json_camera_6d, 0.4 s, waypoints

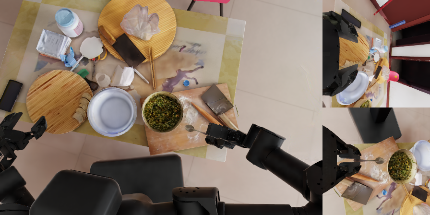R 225 130 1022, -36 4 93, 32 -93 16, 11. L -522 22 887, 13 -70 70, 99 17 -1, 82. Camera 1152, 0 -17 -99
{"right": {"position": [0.225, 0.130, 1.022], "rotation": [-0.877, -0.358, -0.320, 0.323, -0.933, 0.158], "gripper": 0.011}, "left": {"position": [-0.522, 0.022, 0.887], "rotation": [0.108, -0.695, -0.711, 0.986, 0.168, -0.015], "gripper": 0.082}}

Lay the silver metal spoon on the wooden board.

{"right": {"position": [0.228, 0.139, 1.064], "rotation": [-0.878, -0.361, -0.315, 0.325, -0.932, 0.161], "gripper": 0.000}, "left": {"position": [-0.522, 0.022, 0.887], "rotation": [0.108, -0.695, -0.711, 0.986, 0.168, -0.015], "gripper": 0.082}}
